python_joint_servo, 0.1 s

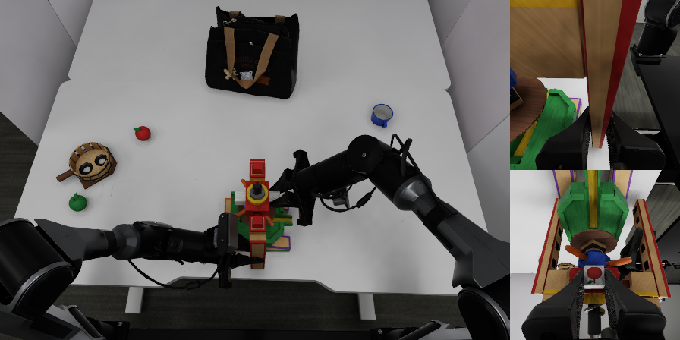R joints 22 91 -65 43 58 92, 261 -46 198, -1 64 -76, -100 -2 0, 22. L joints -39 96 -28 65 -47 -27, 165 -10 107, 1 -87 -49, -100 -4 6, 15. Camera -3 -9 848, 44 1 -90, 3 -100 0
right.servo_j([0.383, 1.595, -1.130, 0.753, 1.007, 1.607])
right.gripper.move(0.022)
left.servo_j([-0.685, 1.682, -0.491, 1.137, -0.815, -0.474])
left.gripper.move(0.015)

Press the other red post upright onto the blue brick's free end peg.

right.gripper.move(0.000)
left.servo_j([-0.675, 1.687, -0.493, 1.153, -0.815, -0.475])
left.gripper.move(0.000)
